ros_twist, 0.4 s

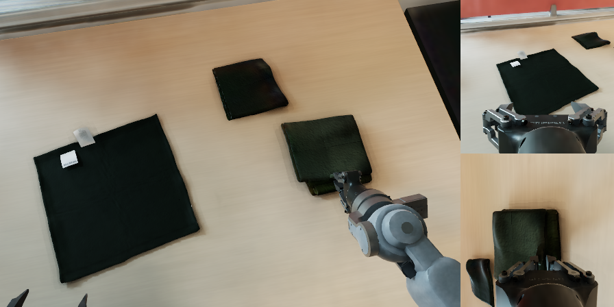R 461 -235 26, 65 0 -76, -76 0 -65, 14. L 295 343 166, 77 -21 -60, -26 -97 1, 102. Camera 109 75 1003, 42 -8 -90, -19 -98 0

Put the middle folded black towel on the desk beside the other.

right_twist: {linear: {x: 0.004, y: 0.002, z: 0.052}, angular: {x: 0.00, y: -0.07, z: -0.02}}
right_gripper: {position: 0.000}
left_twist: {linear: {x: 0.000, y: 0.000, z: 0.000}, angular: {x: 0.00, y: 0.00, z: 0.00}}
left_gripper: {position: 0.102}
